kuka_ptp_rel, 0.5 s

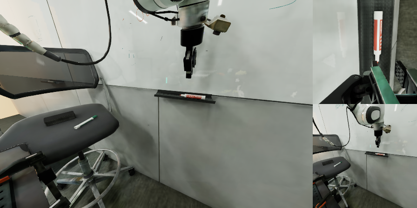R joints -32 21 18 -105 6 146 -122, 698 -167 257, 35 7 -93, -91 -19 -36, 30. Camera 249 -316 302, 75 55 -38, 59 -81 -2

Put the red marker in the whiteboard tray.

END
